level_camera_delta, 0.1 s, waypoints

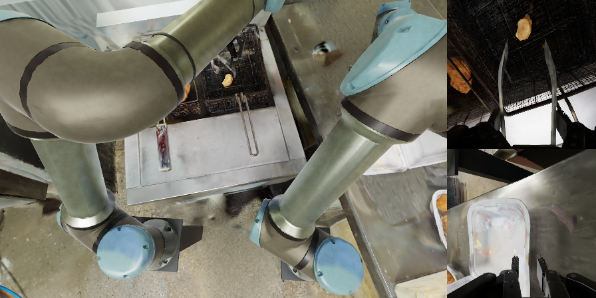R 494 684 379, 6 76 -65, -6 65 75, 25. L -26 579 512, -10 94 -33, 96 1 -28, 69. Camera 759, -3 94 33, 100 3 0

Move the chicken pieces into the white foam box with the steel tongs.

R500502498500500500501 L499500501500500500499
